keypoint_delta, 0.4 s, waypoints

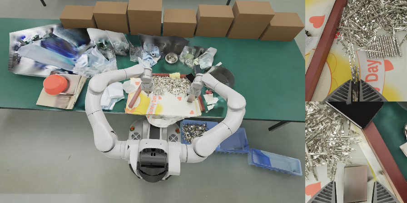R 341 1252 718, 7 98 19, 94 0 -34, 63. L -33 1177 712, 1 98 19, 100 0 -8, 10. Camera 1317, 0 88 47, 100 0 0

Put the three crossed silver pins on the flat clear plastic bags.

R500500500496500502504500499 L351552501481499509491498500
